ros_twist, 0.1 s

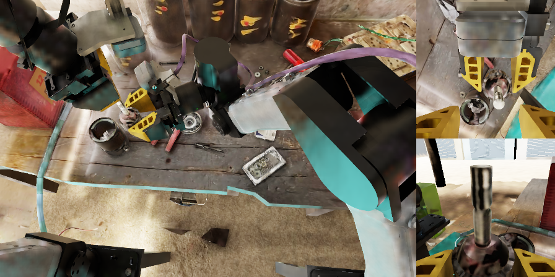R 259 182 138, -45 89 -1, 89 45 -5, 40. L 269 189 232, 16 -26 -95, -88 -48 -1, 40. Camera 54 3 547, 39 8 -92, 9 -100 -5

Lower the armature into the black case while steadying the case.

right_twist: {linear: {x: 0.000, y: 0.000, z: 0.000}, angular: {x: 0.00, y: 0.00, z: 0.00}}
right_gripper: {position: 0.000}
left_twist: {linear: {x: -0.005, y: -0.010, z: -0.049}, angular: {x: -0.06, y: 0.02, z: 0.00}}
left_gripper: {position: 0.040}
